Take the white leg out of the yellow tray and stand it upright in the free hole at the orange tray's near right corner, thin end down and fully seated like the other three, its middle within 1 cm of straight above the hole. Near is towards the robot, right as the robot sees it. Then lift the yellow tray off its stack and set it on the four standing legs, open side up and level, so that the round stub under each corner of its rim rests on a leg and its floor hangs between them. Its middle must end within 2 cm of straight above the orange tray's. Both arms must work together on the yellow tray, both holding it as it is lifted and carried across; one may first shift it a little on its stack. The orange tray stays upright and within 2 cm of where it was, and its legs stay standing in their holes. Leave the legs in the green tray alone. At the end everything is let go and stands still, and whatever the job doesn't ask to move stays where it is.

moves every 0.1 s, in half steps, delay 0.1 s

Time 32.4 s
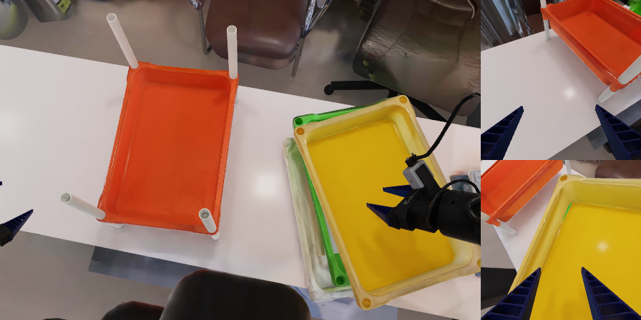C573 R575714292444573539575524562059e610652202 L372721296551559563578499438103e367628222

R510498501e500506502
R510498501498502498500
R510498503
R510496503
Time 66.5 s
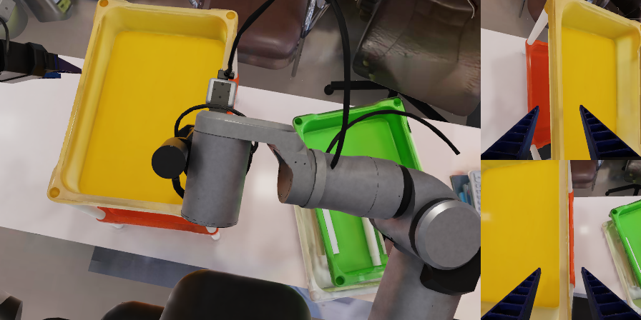C573 R488669310492587549598515488059e554619264 L418670346548580534587452489059e380628262

R506498501
R504500501
R504500501
R506500501
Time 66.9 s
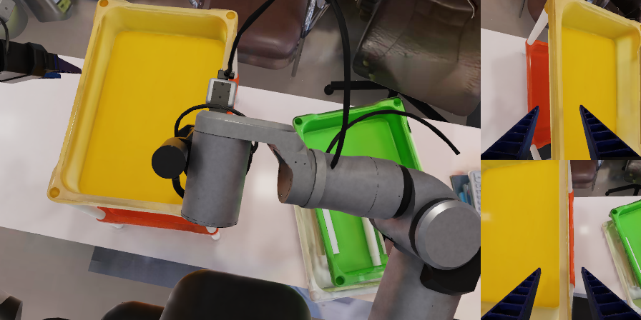C573 R488669310492587549598515488059e554619264 L418670346548580534587452489059e380628262

R506500501
R504500501
R504500501
R506500501
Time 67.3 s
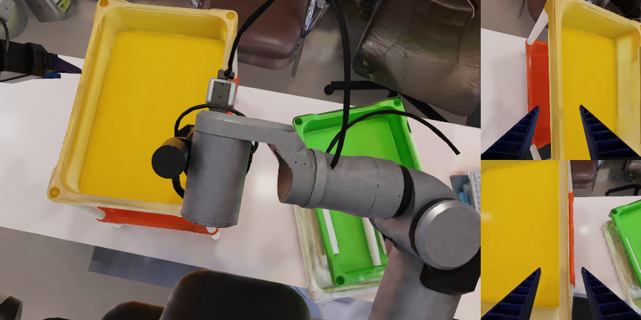C573 R488669310492587549598515488059e554619264 L418670346548580534587452489059e380628262

R506500501
R504500501
R504500501
R506500501
R506500501
R504500501
R504500501
done
